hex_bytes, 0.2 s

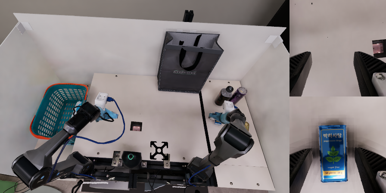R 487 924 421, 8 93 37, 97 1 -26, 64. L -187 789 382, 7 91 41, 98 1 -19, 64. Camera 1084, 2 85 53, 100 -3 0

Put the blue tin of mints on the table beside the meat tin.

8287EA6658057F380353D80080080080080080053B
